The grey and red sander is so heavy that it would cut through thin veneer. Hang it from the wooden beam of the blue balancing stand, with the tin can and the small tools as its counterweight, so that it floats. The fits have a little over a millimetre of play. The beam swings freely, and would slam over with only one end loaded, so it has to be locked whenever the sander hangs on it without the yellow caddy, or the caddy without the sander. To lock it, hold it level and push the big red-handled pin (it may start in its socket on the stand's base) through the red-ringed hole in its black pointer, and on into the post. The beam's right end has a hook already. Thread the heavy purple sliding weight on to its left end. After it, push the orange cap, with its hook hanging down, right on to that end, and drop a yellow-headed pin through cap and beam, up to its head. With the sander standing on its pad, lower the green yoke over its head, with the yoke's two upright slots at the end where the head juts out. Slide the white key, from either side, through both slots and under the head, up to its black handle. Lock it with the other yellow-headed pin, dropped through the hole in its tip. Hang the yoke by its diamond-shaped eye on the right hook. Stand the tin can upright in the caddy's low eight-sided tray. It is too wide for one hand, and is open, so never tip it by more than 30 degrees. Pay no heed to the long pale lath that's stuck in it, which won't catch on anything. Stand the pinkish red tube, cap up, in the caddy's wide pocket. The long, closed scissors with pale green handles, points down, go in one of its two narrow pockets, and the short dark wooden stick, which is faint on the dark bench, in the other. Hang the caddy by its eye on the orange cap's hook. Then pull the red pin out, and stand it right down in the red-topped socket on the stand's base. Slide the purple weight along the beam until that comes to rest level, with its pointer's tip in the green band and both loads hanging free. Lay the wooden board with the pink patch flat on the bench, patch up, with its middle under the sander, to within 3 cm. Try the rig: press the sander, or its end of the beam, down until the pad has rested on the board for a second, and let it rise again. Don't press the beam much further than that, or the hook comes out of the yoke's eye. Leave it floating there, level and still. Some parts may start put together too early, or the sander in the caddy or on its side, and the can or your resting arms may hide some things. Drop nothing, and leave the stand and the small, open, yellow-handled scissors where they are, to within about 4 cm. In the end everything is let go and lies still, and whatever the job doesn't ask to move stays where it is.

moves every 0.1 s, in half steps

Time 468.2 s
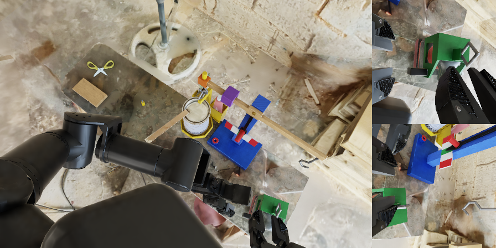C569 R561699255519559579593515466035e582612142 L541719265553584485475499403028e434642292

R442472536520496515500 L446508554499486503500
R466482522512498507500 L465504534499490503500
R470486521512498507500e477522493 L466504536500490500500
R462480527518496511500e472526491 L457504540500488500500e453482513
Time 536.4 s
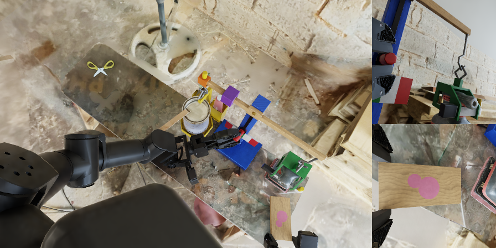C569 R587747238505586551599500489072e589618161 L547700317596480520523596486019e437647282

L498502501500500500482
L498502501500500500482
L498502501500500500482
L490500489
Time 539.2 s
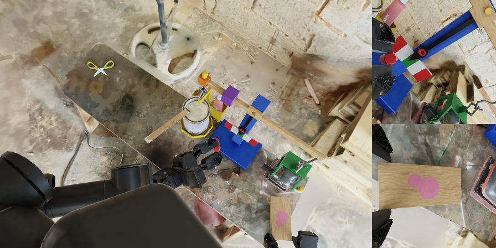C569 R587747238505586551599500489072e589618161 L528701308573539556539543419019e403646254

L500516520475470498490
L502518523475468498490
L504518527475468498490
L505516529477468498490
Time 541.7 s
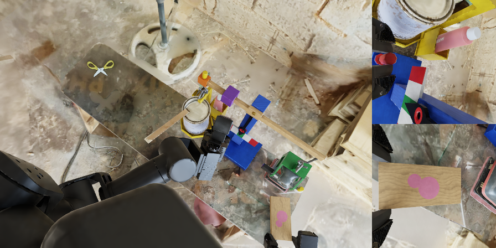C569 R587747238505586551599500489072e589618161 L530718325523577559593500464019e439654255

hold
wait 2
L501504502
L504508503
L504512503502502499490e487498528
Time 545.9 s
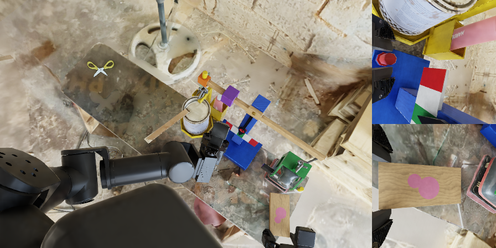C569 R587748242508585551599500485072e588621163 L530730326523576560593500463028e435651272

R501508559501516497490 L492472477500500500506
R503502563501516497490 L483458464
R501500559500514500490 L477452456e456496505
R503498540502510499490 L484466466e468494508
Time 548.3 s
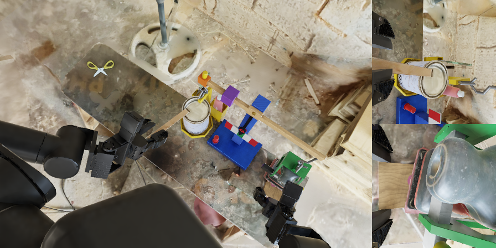C569 R585750274524584548590499457072e578636183 L476694323545566560581499441032e377603290

L460482499502506499500
L458484500501506502500
L465490496501506502500
L472492497
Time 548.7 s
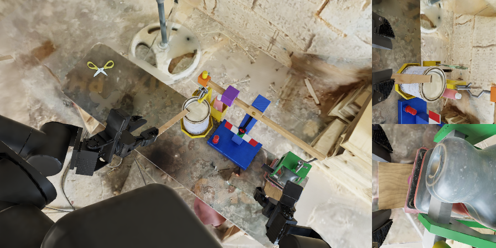C569 R586750274524584548590499457072e578636183 L470690324547565560579499438032e377593294

L479496497
L481496498500504500500
L485496496
L484500499
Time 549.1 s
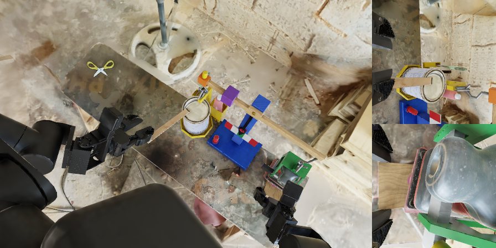C569 R586750274524584548590499457072e578636183 L467689324549564559578499437032e377588296

L487500500
L487498500
L487498500501502502500
L488500497
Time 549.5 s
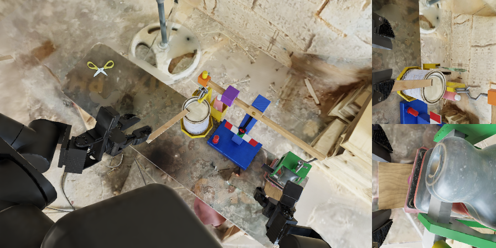C569 R586750274524584548590499457072e579636183 L465688324549564559577500436032e378585298

L490500498
L495502498
L496502497
L496502497
L496502497
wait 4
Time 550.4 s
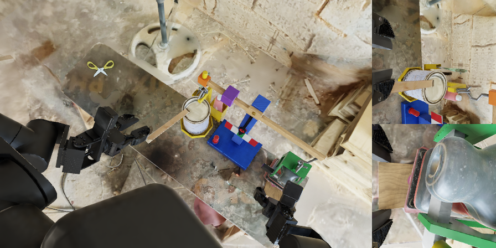C569 R586750274524584548590499457072e579636183 L464688324549564559577500436032e378584298

hold
hold
R500500500500502500514
R500500500500502500511
R498500501500500500510
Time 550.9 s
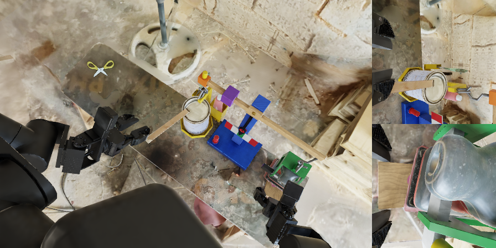C569 R586750274525584548590499456078e579636183 L464688324549564559577500436032e378584298

R498502501501500502506
R498502501
R499500498
R497500499
hold
R494486492
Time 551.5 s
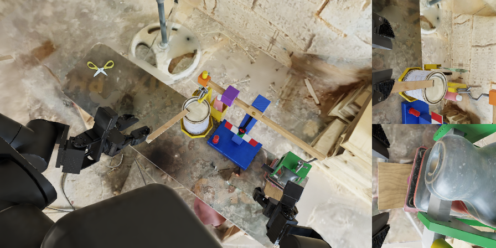C569 R586750274524584548590499456082e579636183 L464688324549564559577500436032e378584298

R490472483
R483452473
R476440467
R478428482506498499500
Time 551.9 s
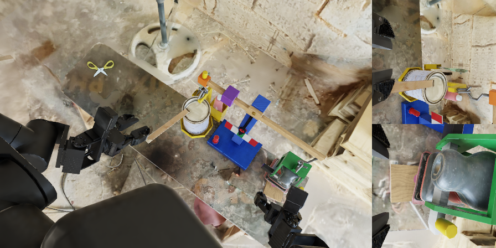C569 R584739269525584548590499456082e583630174 L464688324549564559577500436032e378584298

R482420495512498497500
R488406512517498494500
R491396524521498492500
R492390530523498492500e507474459
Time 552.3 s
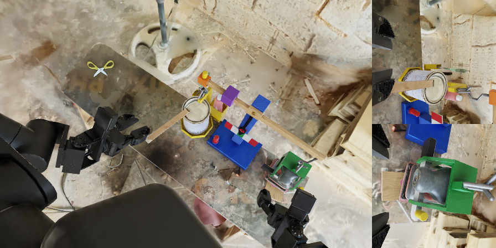C569 R584720271529576558590499457082e587623166 L464688324549564559577500436032e378584298

R493390528523498493500e504476461
R494390525523498493500
R497390526523498492500
R494390525523498492500
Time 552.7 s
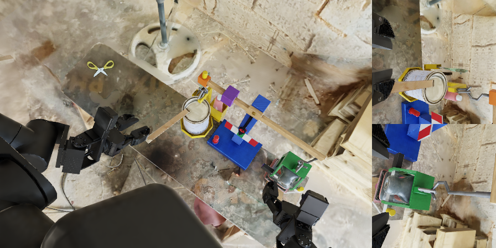C569 R583700276532565569591500458082e589618161 L464688324549564559577500436032e378584298

R497390526523498492500
R497392526523498492500
R495390527523498492500
R497388526523498492500e503482483
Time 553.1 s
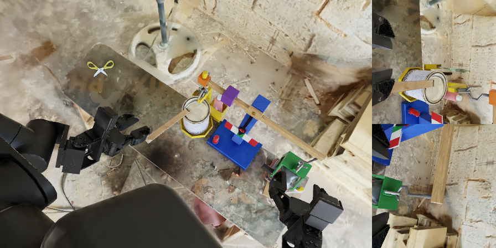C569 R583675282535549580591500459082e591611157 L464688324549564559577500436032e378584298

R497386528524498491500e501484484
R499398522521498492500
R499406521519498493500
R499428516515500495500
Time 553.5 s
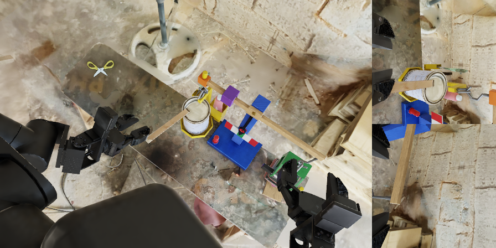C569 R583655286537535586592500461082e592608155 L464688324549564559577500436032e378584298

R499450512512500497500
R498478505
R501492502
hold
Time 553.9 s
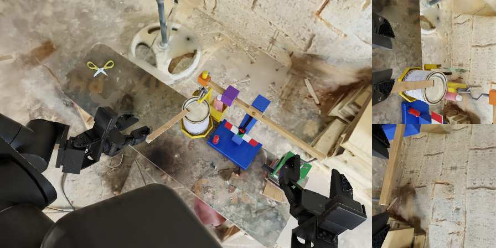C569 R583651287537532587592501461082e593607156 L464688324549564559577500436032e378584298

hold
R504502509500500500460
R506506517498500501460
R510510522498500501460
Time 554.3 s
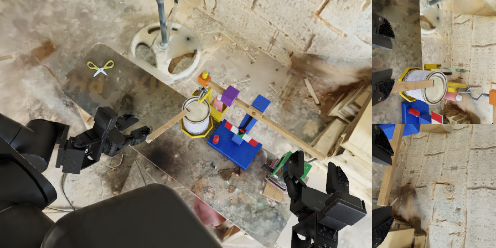C569 R584652289537532587592501461057e593609157 L464688324549564559577500436032e378584298

R510510522500500500460
R510512522500500500460
R510510522500500500468
R510510522500500500480
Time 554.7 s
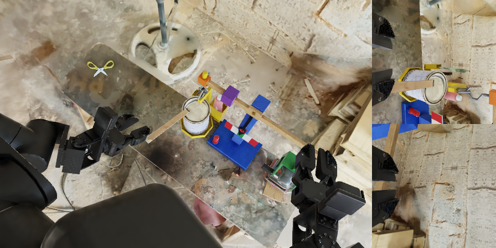C569 R586654294537532587592501461010e592612160 L464688324549564559577500436032e378584298

R510512522500500500493
R509514520
R508516518
R504518509
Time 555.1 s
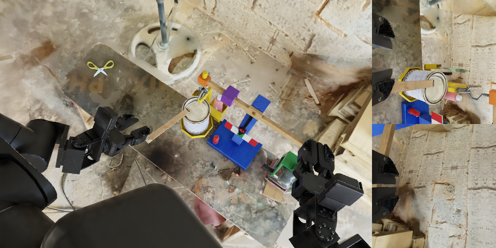C569 R587655297537532587592501461005e591615162 L464688324549564559577500436032e378584298

R503520501
R500520500
R499520498
R498520496
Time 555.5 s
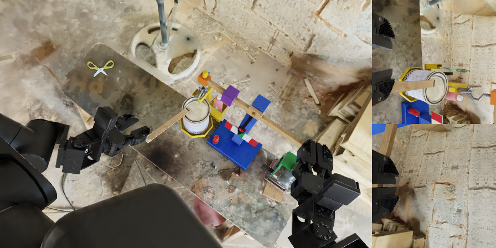C569 R588658298537531587592500461005e591616163 L464688324549564559577500436032e378584298

R498520496
R499518498
R499516498
R499514498
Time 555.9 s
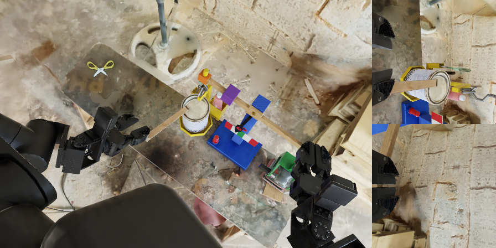C569 R588661298537532587592500461005e590617163 L464688324549564559577500436032e378584298

R497512499
R497512499
R497512499
R496512497
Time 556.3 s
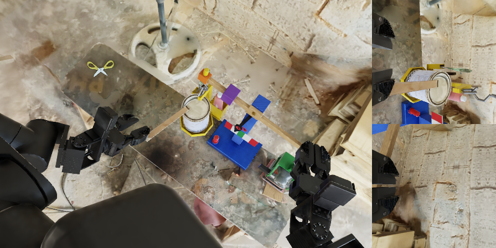C569 R588661298537531587592500461005e590618163 L464688324549564559577500436032e378584298

R496510497
R496510497
R496510497
R496510497
R496510497
R496510497
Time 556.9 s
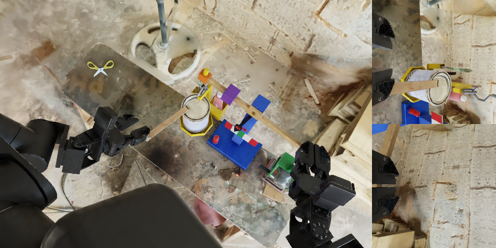C569 R588661298537531587592500461004e590618163 L464688324549564559577500436032e378584298

R496508497
R498508496
R498508496
R496508497
R496508497
R498508496
R498508496
R498508496
R496508497
R496508497
R498508496
R498508496
R498508496
R496508497
R496508497
R496502497
R496496497
R497492499
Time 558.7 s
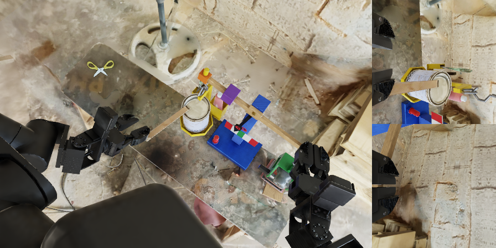C569 R588661298537532587592501461004e590618163 L464688324549564559577500436032e378584298

R500488500
R501484502
R501480502
R504476503
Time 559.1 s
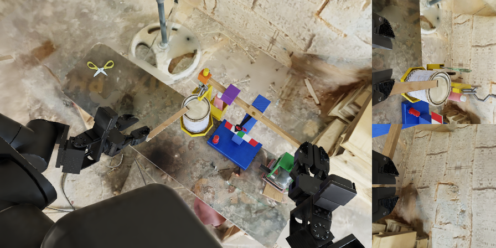C569 R587661297536533587592501461004e590617162 L464688324549564559577500436032e378584298

R504474503
R504470505
R504466505
R502464490
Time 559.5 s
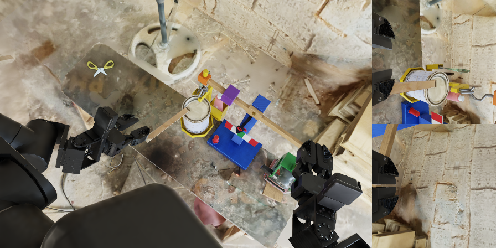C569 R587656297537533587592501461004e591614162 L464688324549564559577500436032e378584298

R500466476
R494470454
R492472440
R488474433
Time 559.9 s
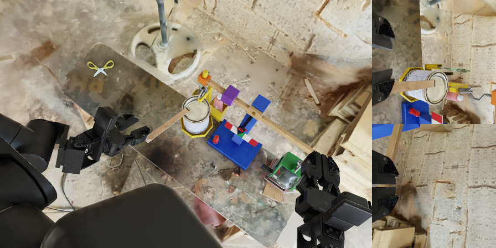C569 R587652287537533587592500461004e593605155 L464688324549564559577500436032e378584298

R489474439
R490484460
R492486468
R494484468
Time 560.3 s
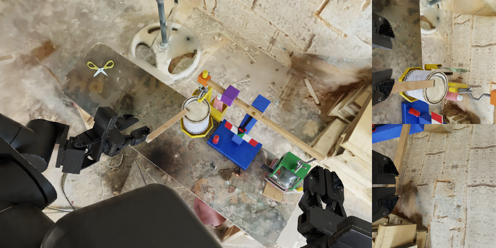C569 R585649278537533587592500461004e594595150 L464688324549564559577500436032e378584298

R495484469
R495488476
R496490482
R498490486
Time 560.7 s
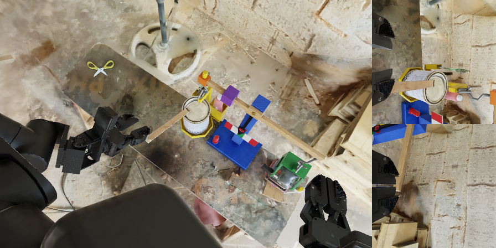C569 R584648273537533587592500461004e594588148 L464688324549564559577500436032e378584298

R499488487
R499488487
R496490486
R497490488
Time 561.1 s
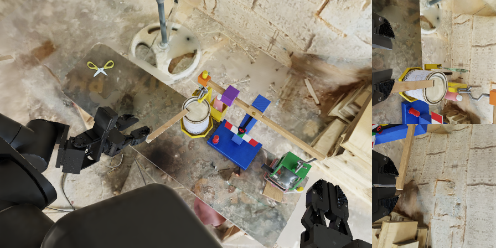C569 R584647270537533587592500461004e594585147 L464688324549564559577500436032e378584298

R497492495
R499492498
R500492500
R501492502
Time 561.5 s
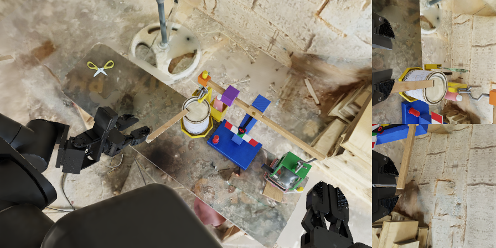C569 R584647269537533587592500461004e594584147 L464688324549564559577500436032e378584298

R499494503
R499494503
R499494503
R499492503
R499492503
R499494503
R501494502
R501494502
R501494502
R501494502
R501494502
R501496502
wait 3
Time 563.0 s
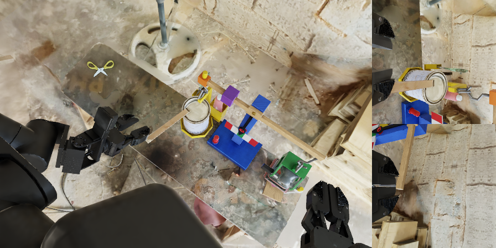C569 R584646269537532587592501461004e594583147 L464688324549564559577500436032e378584298

R497496495500500500540
R494492487500500500540
R492494484498500501540
R492498484498500501540
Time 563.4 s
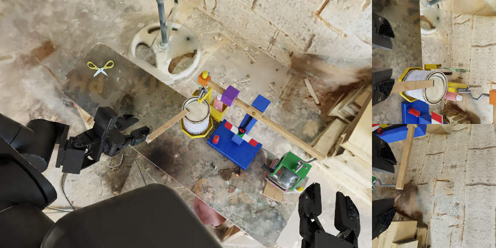C569 R583644267537532587592500461047e594580147 L464688324549564559577500436032e378584298

R493498486500502500540
R493498486500500500530
R491498486498500501517
R494500487498500501507
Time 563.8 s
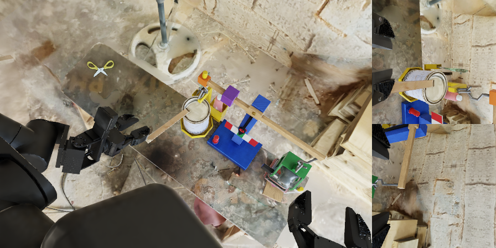C569 R582644265537532587592500460082e594578146 L464688324549564559577500436032e378584298

R495500494
R498502496
hold
hold
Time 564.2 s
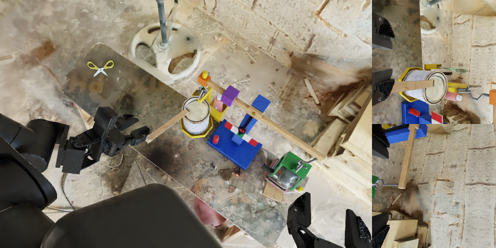C569 R582643264537532587592500461083e594577146 L464688324549564559577500436032e378584298

hold
hold
hold
hold
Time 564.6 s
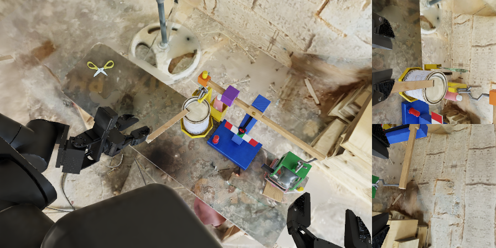C569 R582644264537532587592500461083e594577146 L464688324549564559577500436032e378584298

hold
hold
hold
hold
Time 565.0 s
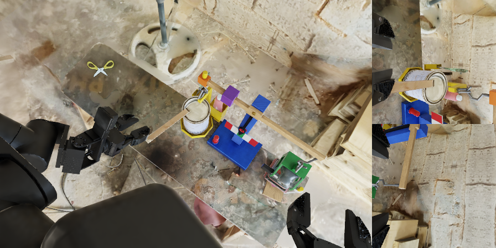C569 R582644264537532587592500461083e594577146 L464688324549564559577500436032e378584298

hold
hold
hold
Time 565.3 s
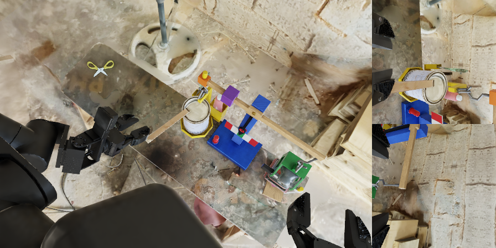C569 R582644264537532587592500461083e594577146 L464688324549564559577500436032e378584298

hold
hold
hold
hold
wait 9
done
